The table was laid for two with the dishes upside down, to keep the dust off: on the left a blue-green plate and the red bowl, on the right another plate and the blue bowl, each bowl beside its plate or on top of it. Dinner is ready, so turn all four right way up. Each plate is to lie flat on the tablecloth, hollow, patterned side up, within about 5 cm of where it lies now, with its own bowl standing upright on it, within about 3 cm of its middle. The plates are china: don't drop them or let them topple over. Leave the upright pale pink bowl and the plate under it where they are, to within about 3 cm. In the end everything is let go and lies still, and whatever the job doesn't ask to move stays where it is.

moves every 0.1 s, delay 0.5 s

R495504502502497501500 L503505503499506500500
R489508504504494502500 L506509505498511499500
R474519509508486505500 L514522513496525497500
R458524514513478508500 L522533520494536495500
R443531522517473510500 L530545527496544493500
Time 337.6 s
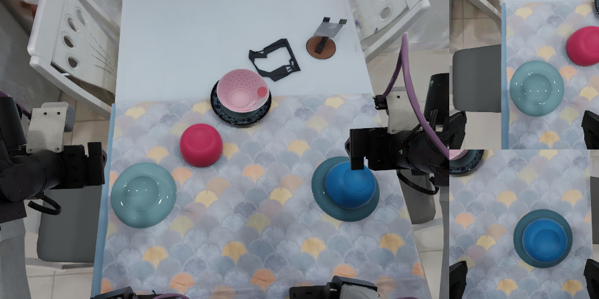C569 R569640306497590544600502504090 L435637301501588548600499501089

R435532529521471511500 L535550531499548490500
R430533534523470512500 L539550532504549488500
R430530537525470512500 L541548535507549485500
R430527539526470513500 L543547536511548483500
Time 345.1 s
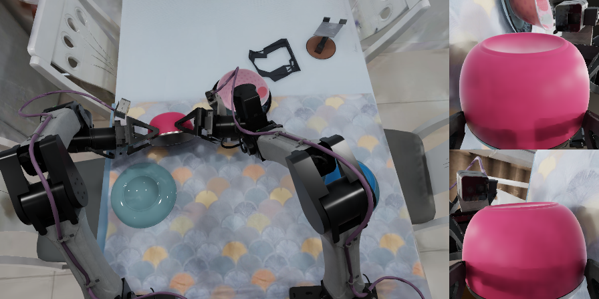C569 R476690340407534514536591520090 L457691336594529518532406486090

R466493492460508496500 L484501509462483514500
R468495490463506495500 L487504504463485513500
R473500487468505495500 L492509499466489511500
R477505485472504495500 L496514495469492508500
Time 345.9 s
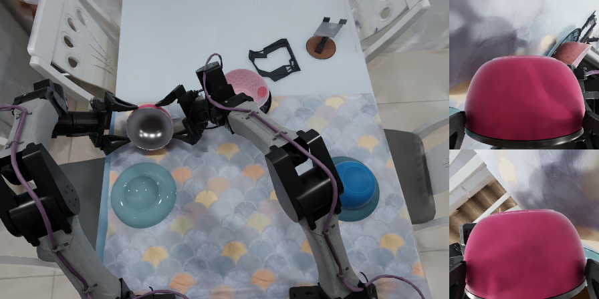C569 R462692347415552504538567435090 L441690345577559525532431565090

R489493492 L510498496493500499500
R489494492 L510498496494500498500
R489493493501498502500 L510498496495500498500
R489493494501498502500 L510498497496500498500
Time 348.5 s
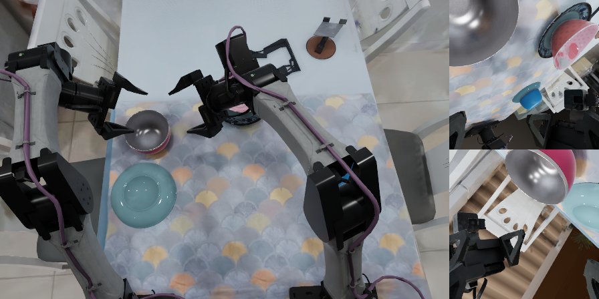C569 R479665337417556500539558429090 L454668340573568508543445571090

R591502462541487480500 L575483496555535487500
R590506456538486478500 L576483497555535485500
R588509450535485477500 L577483496554534482500
R584509446533483477500 L577482496554534480500
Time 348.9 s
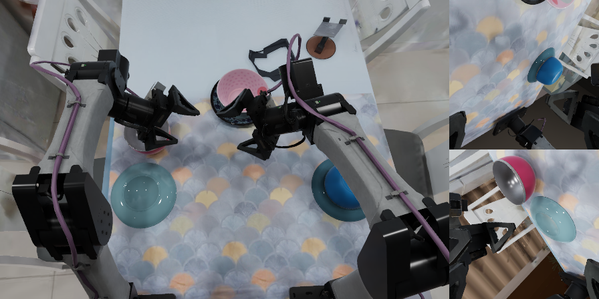C569 R507664324421560513548573452090 L483668329578563496560428534090

R579509442531482477500 L578483497553533477500
R574508440530480476500 L580487498551533476500
R569519439530479475500 L578505501550533473500
R566530440530479474500 L575519503549532471500
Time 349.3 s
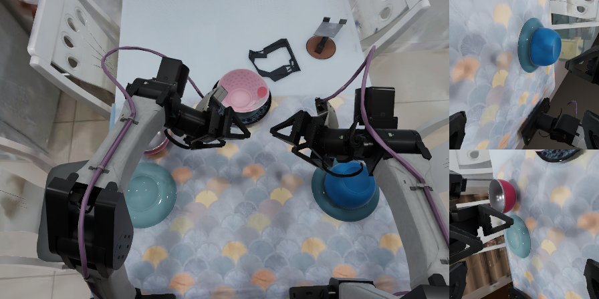C569 R537661317429561534562578489090 L511668321582556488553418478090

R554549448531479473500 L556536506548532468500
R540565454532480471500 L542547511547531466500
R524570464529481472500 L529546514545529465500
R517565476528483471500 L521543515542526465500
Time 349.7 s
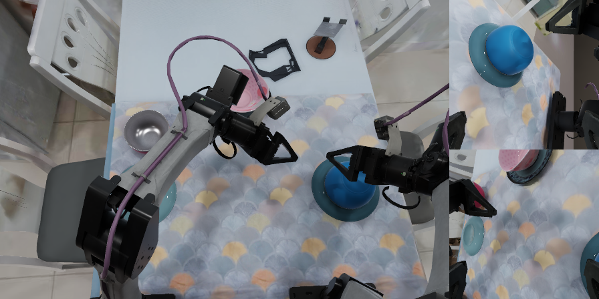C569 R565662307440563550578560519090 L538667313585547476520429432090

R516551487522488476500 L517534513534519471500
R515544490516492482500 L514528511526513477500
R512535490510496490500 L511521508518507484500
R507530489505498495500 L511517509514503488500
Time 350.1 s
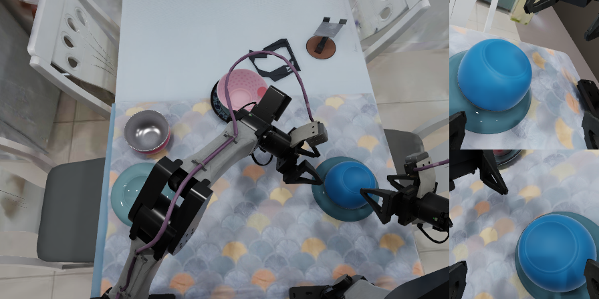C569 R584677294448561560585533541090 L557684308584537459477456413090

R501521489 L508511513512500490500
R497514489 L506507515510499492500
R494508489499502504500 L502503515509498493500
R491504488498502505500 L500502515507498495500
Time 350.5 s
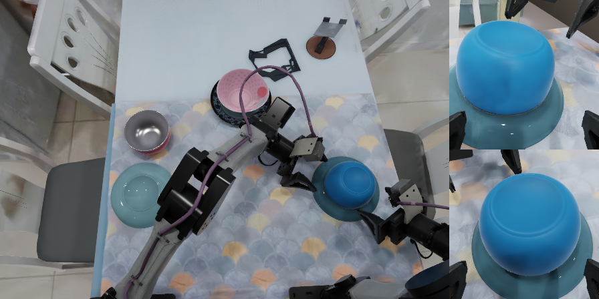C569 R589692291452559565583506556090 L562698309582531452455482412090

R489502488498503506500 L499500514506498496500
R488502488497503507500 L499500513505498496500
R488502488497503508500 L499500513505498496500
R488501488497503508500 L499501513506498496500
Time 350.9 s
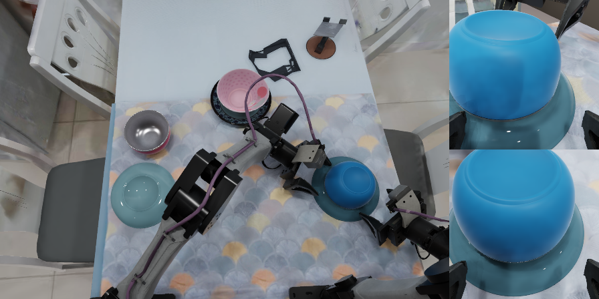C569 R593700291455559567581495559090 L565703307582528450450491414090

R489500490497502507500 L499501512505498497500
R490499493498501506500 L499501509504499498500
R493498496499500504500 L498502507
R496499497 L498501506
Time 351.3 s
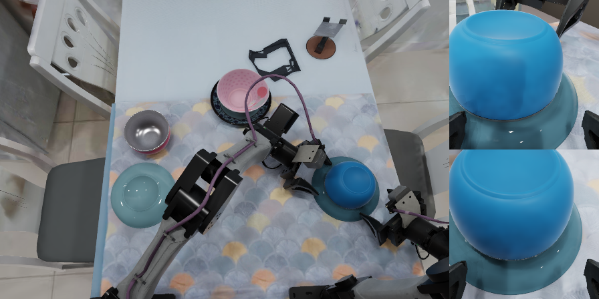C569 R594701291456559568581493559090 L565703308582528450450493414090

R498499499 L499499505
L500498503
L501498502
L501498501
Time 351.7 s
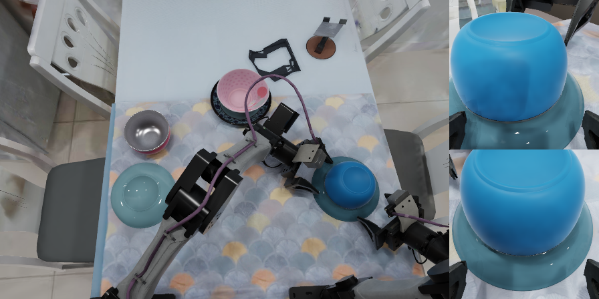C569 R592702289454558568582498557090 L566703309583527451450497413090

hold
hold
hold
R498503508 L506502499
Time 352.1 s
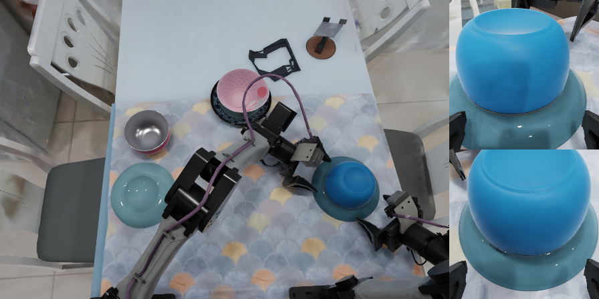C569 R591701288453557567582500557090 L565704310583527452451498413090

R495505515 L513502499
R494507519 L518504495
R495506521 L519507492
R500503518501502497500 L518507488
R503500515501503497500 L515506488
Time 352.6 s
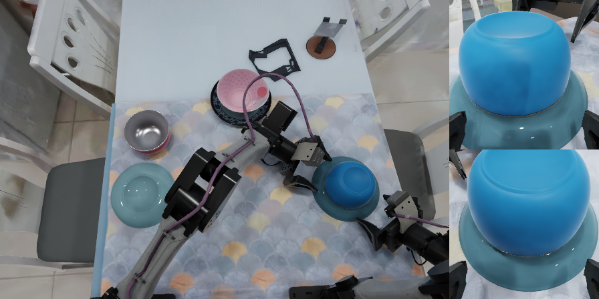C569 R591701288453557567582500557090 L565703310584527452450499413090

R503499513502502498500 L512505490498500501500
R502498511 L509505491
R501498509 L507506490
R500498508 L507506487497502501500
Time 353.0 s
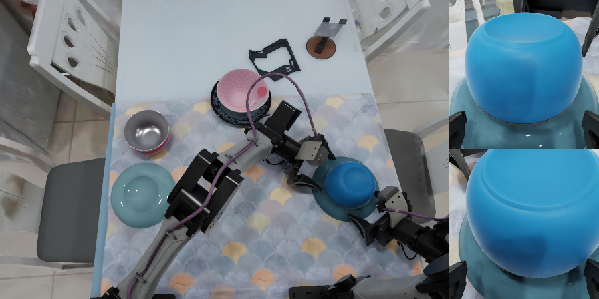C569 R587704292451557566581503558090 L569704311584527453451500413090

R498497506502500500500 L507506484497503501500
R497497506 L507506483497503501500
R498497506 L507506483497503501500
R498497505 L507506483497503501500
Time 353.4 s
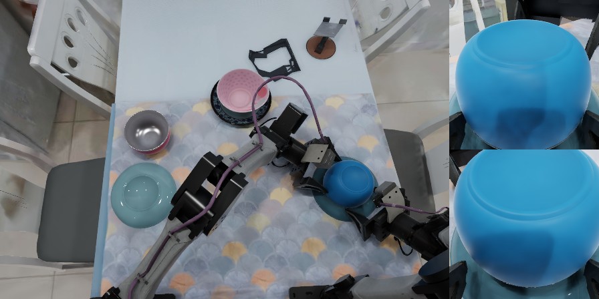C569 R586704294452557567582502557090 L572703309584527453451501413090

R497497505 L507506483498503501500
R497497505 L506506483498503501500
R497497505 L506506483498503501500
R497497504502498499500 L505506484498503501500
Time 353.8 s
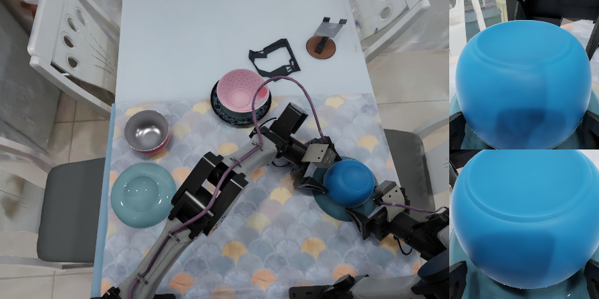C569 R587704295453557567583503556090 L572703310584527453451501413090

R496497504502498500500 L504506484498503502500
R496497503502498500500 L504505484498504502500
R496497503502498500500 L504505484498504502500
R496491504503498500500 L504498484498504501500
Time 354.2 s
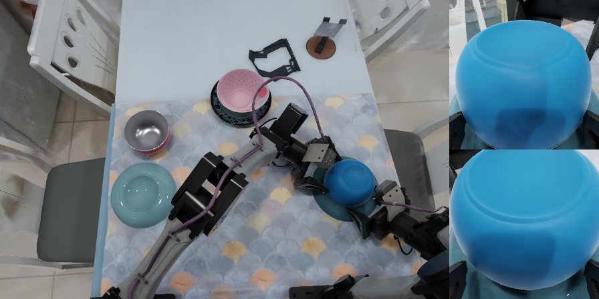C569 R587704295453557568583503555090 L572703310584527454452501412090

R496485504503498500500 L505491484498504501500
R496481505502497502500 L504487485496503502500
R495480506501496504500 L503484486494503502500
R493479508499495510500 L500480488489500504500
R490478510498494515500 L497475490484498506500
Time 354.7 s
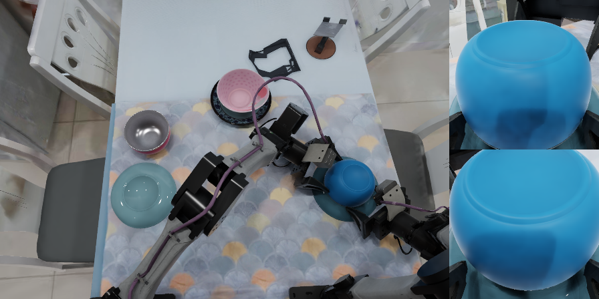C569 R587704295454557568584503555090 L573703310585527454452501412090

R486477512494494523500 L492469493477494509500
R484476514491494530500 L489463497472491510500
R480473518487496536500 L486459500465486511500
R478472520483499540500 L485456503460483511500
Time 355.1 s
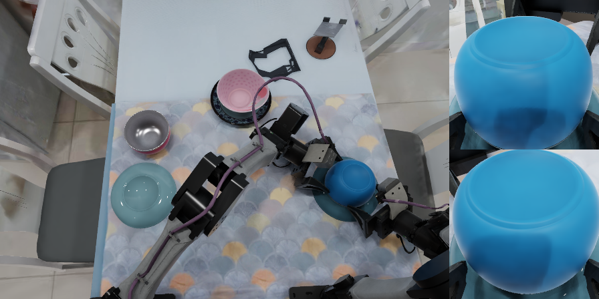C569 R587701296453557567583504556090 L573703310584526453452499412090

R477473520477502541500 L485454506458478511500
R477475520473504541500 L486452510457475510500
R476480519467506539500 L487451514459472510500
R475484517463507538500 L488451520461469509500
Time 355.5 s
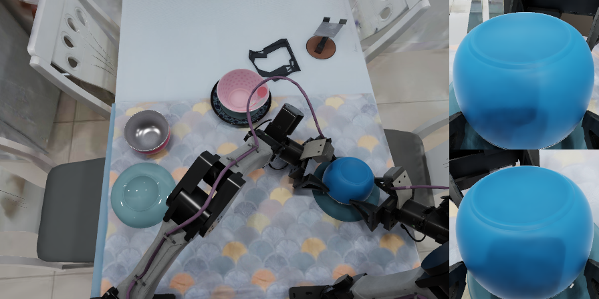C569 R586696299439554558577522560090 L570701310586525456462477411090

R474489516458507534500 L489453527463466509500
R473493515455507533500 L488456535466463509500
R472496515451507529500 L487460541468461510500
R471498515449508528500 L486465547469458511500
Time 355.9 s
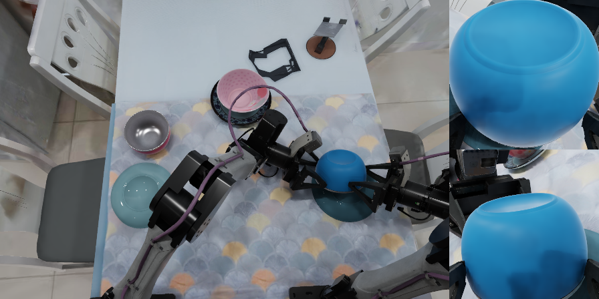C569 R582690306424542550565551556090 L563698310591522466485440421090

R470500515446508525500 L484472552470456512500
R468502515444508523500 L481479554469454514500
R466504514442508519500 L479487554467453516500
R464505512441508515500 L476494552466453518500
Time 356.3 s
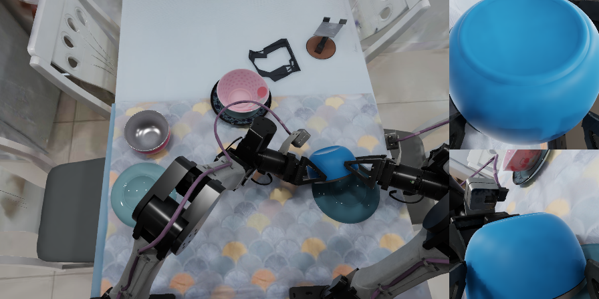C569 R577687315417534544550581531090 L558694309594525479515409461090

R462505511440507510500 L474500550465455520500
R462503512442507507500 L473504547463457520500
R462502510446506504500 L472508541465462520500
R462501505450505503500 L472511533467466519500
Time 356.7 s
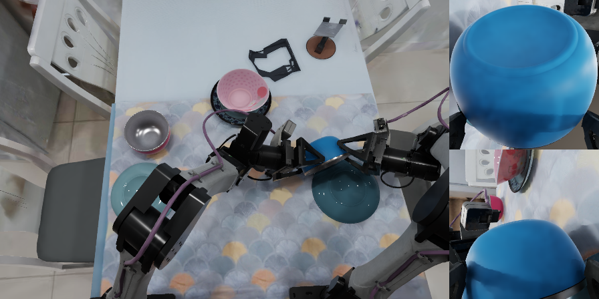C569 R573688324416538538540592496090 L554688314594533495533406503090

R465500499456504502500 L475513524472473516500
R469499495461504502500 L479515518476478513500
R474498491468504504500 L484515513482485509500
R477496490474504505500 L489513510487489506500
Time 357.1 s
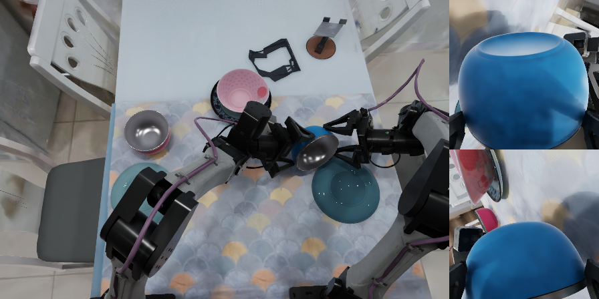C569 R567692332420554525540580455090 L549688325586549512538421548090

R480492490480504506500 L493508507493493504500
R482489493486503507500 L497502506497496502500
R483489494489502507500 L499499505
R483490495491502508500 L500498505
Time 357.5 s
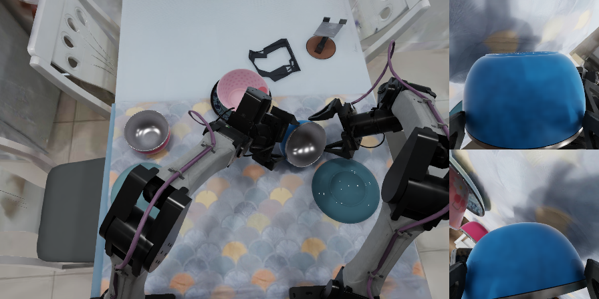C569 R562696336425565510545561435090 L543690330575564516533442574090

R483491496492501507500 L501498506
R484492497493501507500 L502497505
R484492498493501507500 L502497505
R484492498494501507500 L502497505
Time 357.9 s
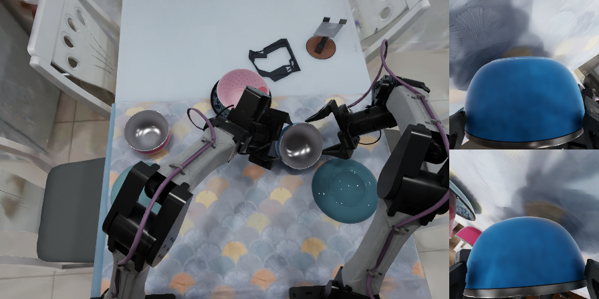C569 R561697335427568502544550425090 L540694331570569515530452582090

R486496498494501506500 L500501506
R488500499495501506500 L498506506500498500500
R492501500495501505500 L493508507499497501500
R496501501496501504500 L488510508499497502500
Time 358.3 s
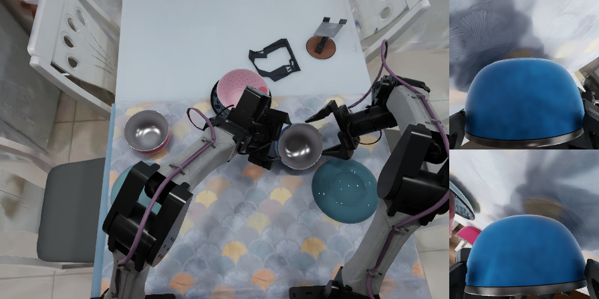C569 R560696335427568501544548424090 L539694331570570515530453583090

R501499503496501504500 L484508509499497502500
R505497505496501504500 L479506510499497502500
R513490507497501503500 L472498511499497502500
R520484509 L467489512499498502500
R516478496500500499487 L451478500501499503487
R511476481501499497487 L436466490504500503487
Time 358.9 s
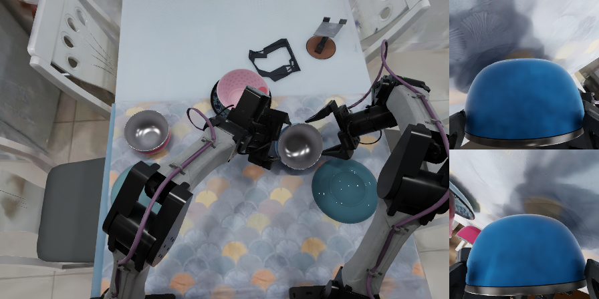C569 R560696334426568500543547423090 L539694331569571515530453583090

R504482462505496490480 L419462479512503508480
R502479455512492481487 L412459477521506512487
R504484455520490473481 L408469475524511518481
R509494462525490469487 L405482474524512523487
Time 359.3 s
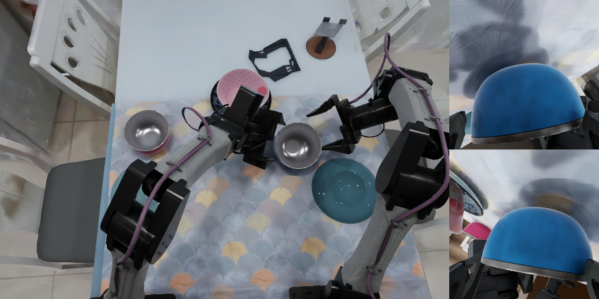C569 R561693337424565499542547422090 L536696332568572514529456585090

R509507465525491467481 L402493473521514526480
R510515468525491466487 L400498470519516528487
R513520477524493467483 L408504472516517527483
R516520486524495469489 L418509473513518525489
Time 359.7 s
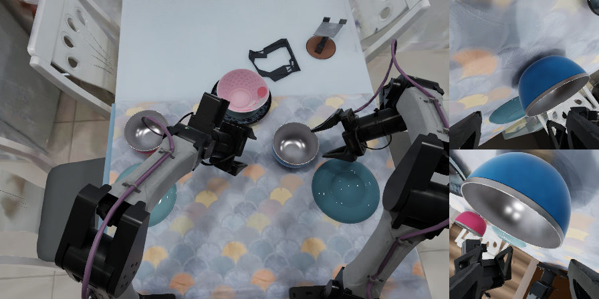C569 R560686324427568499545547424062 L514690322563576516536454581062

R519518500518498476494 L439512479509514519494
R519514508513500483500 L455511485506509513500
R520508516509501487500 L471503493505506508500
R517505515507501490500 L480496499505503506500
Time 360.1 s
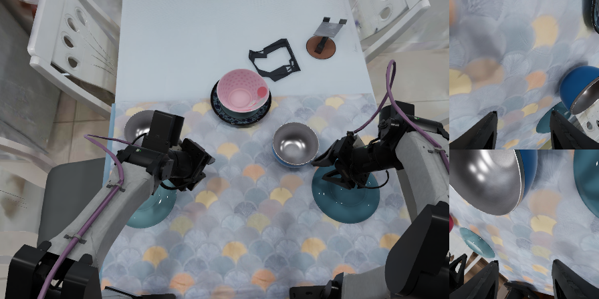C569 R556685306444583508562548439038 L487688312548585522555451567038

R515502513506501491500 L484492502506501504500
R514501511505501492500 L486491502505499504500
R513501509504501492500 L486492502504498504500
R513501509504501493500 L486492502504498503500
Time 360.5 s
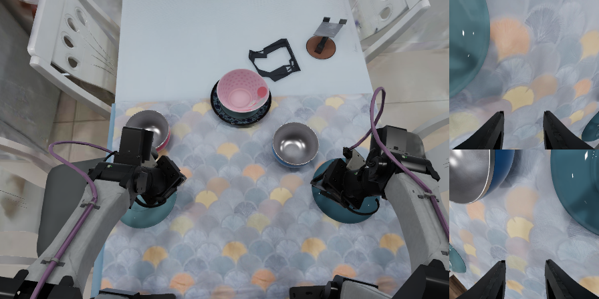C569 R556690300457588518572546448030 L472693304538590521570457557030

R511500507503501494500 L488493502503498503500
R508500506503500496500 L492496501502499502500
R506499504502500497500 L496500499
R503499502
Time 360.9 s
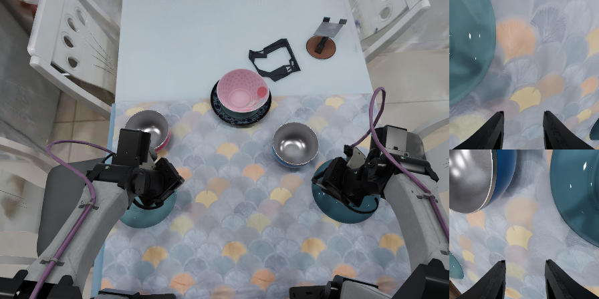C569 R557690301459589520573546449030 L471694304538590521572457554030

R501498501
hold
hold
hold
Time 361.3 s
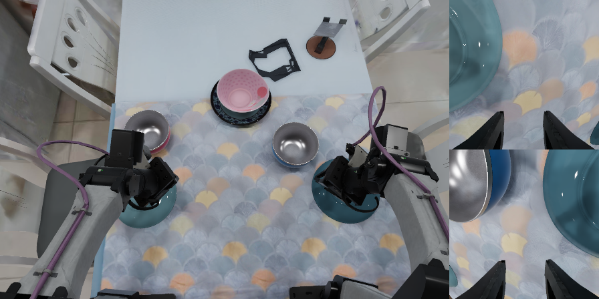C569 R560691303463590522575543449030 L468691304535590524573457554030

hold
R497503500 L503504501
R494508500 L506508501
R489519499 L511519502
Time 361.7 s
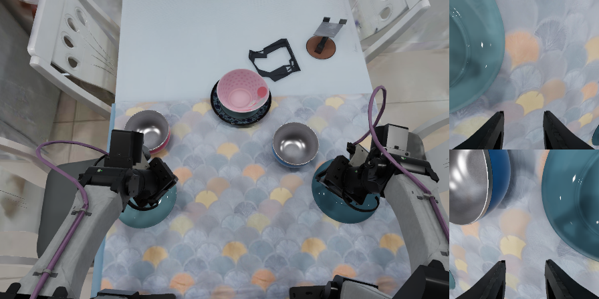C569 R560691303464591523575542450030 L468692304535591524573458554030

R483529497 L515527504
R482536497 L518535505
R485537501 L517538507
R492535504500503500500 L512533510
R496533505500503500500 L508527511502497499500
R500524505 L504519511503498499500
R502518504 L503514509502498499500
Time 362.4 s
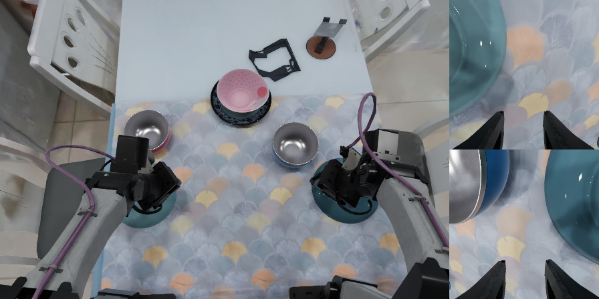C569 R557696302464590522576543452030 L470697303535591523574458553030

R505512502 L500509507
R508510500 L497506505
R516509498 L491506503
R525508498497501500500 L484506501
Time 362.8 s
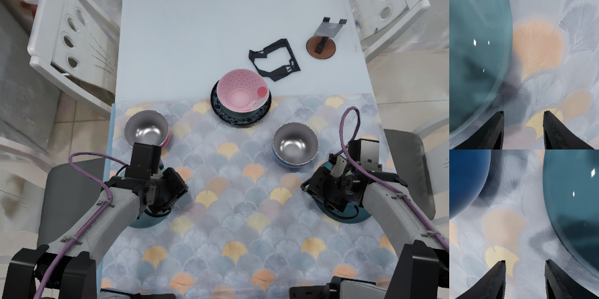C569 R554705302464590522576543451030 L472707303535591523573459554030

R532506499 L479506500
R536504501 L478506498
R537506498497498500500 L476507495497503501500
R536507496496497500500 L476507493497503501500
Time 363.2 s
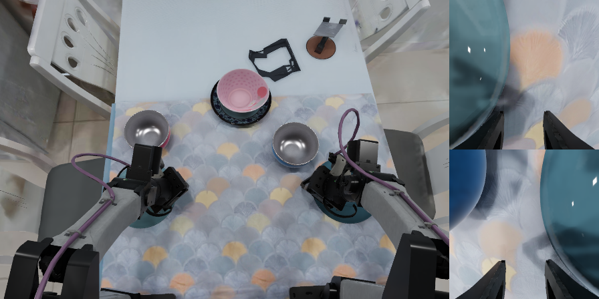C569 R555707303464590525576543451030 L472709305535590525573457553030

R532508494496496501500 L478507493496503500500
R529509492495496501500 L479507493496503500500
R523510491495497502500 L484507494496503500500
R519511490494497502500 L488506495497503499500
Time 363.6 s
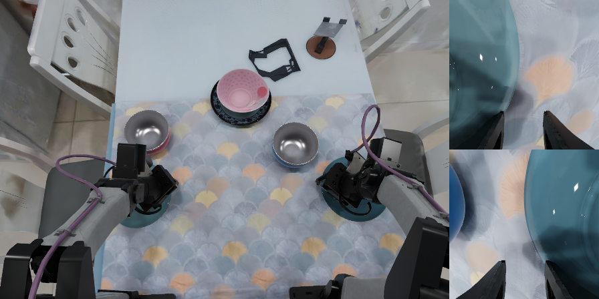C569 R567707306466590527574544449029 L464708307534590528571456555029

R513512489494498501500 L492506496497503499500
R509512489494498501500 L495506497497502499500
R504508488494499501500 L498501497496502499500
R502503489493500501500 L500496498496502500500
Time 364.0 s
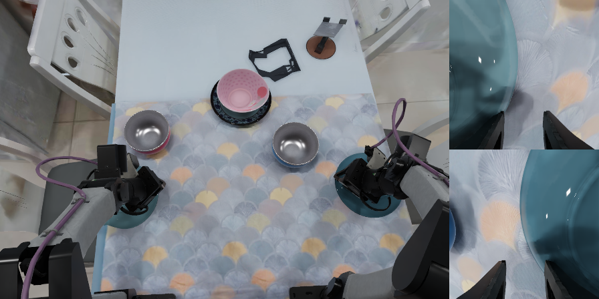C569 R578706308465589529575545451029 L456709306534590528571456554029

R503489488493500505508 L497481497494503497508
R505475488494500509508 L494468498493505495508
R520465485498500517509 L478458494493508488509
R529461480501500524505 L467456486492512481500
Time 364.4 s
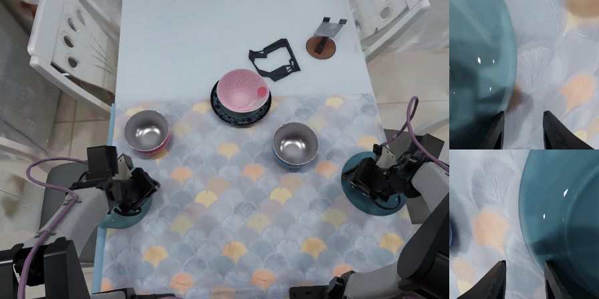C569 R582706309464589529576546453029 L453709305534590528572456553029

R538474472505501530506 L455470475494512474506
R539487468507501533500 L454486466495513469500
R537494467512503534507 L457495463502511465506
R538493472517505533505 L457492468511509464505
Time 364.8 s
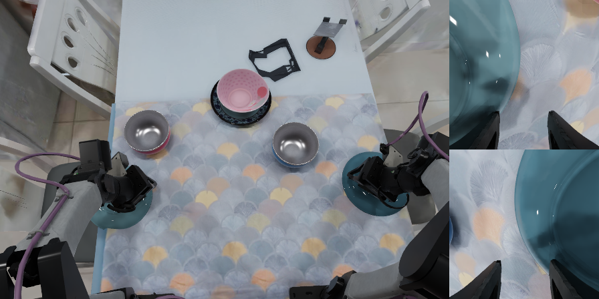C569 R586701308463589527575545452038 L450703305536590524572457554038

R538494476522509529506 L457493476521503466507
R539497480525513525500 L456495481527497468500
R525507487527517524500 L471505488532490471500
R515516494528520523500 L482513495535484474500
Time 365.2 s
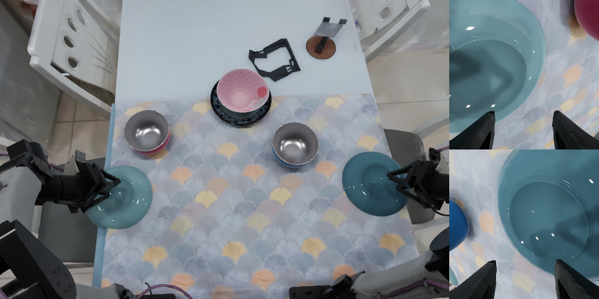C569 R608694302449579535561561450045 L429695301552583520564446554045

R502515502525519520500 L497511503531483480500
R498511506521518515500 L503508509527483485500
R495502508514513511500 L504499512518488491500
R497499507509509508500 L501497512512491494500
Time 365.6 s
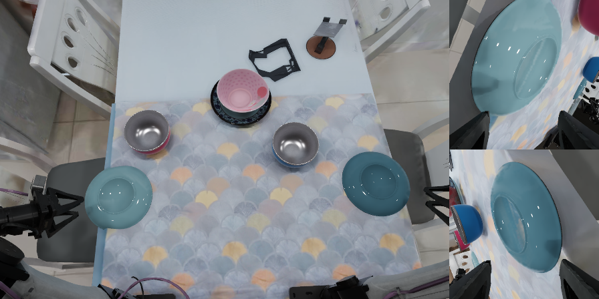C569 R627698293440559554541581458052 L409698291571561535544422545052

R498499506505506507500 L499496509507494495500
R496501503503504508500 L501497506504495494500
R495502502502503508500 L502498504502496493500
R494502502501503509500 L502499504501496493500
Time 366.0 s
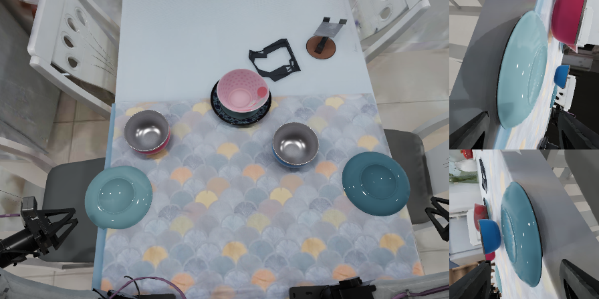C569 R630704290444537574523593472052 L407704288573536559525407526052

R494502501501502509500 L503499503500497493500
R494501500500501507500 L503498501499498495500
R496499500500501505500 L502497500499499496500
R498497500 L502498500
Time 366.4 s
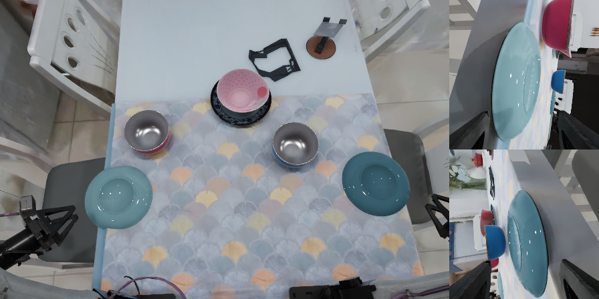C569 R630703292447533578523594476052 L406703290570532564526405519052

R499498500
hold
hold
hold
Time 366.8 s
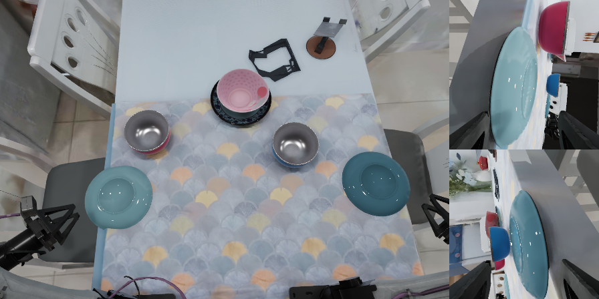C569 R629704292447529579517596477052 L406703291569528566521404519052

R498503504499498499500 L501505499
R496506508499497499500 L502509499
R491511516499495499500 L507515502
R487515523500493499500 L512519505
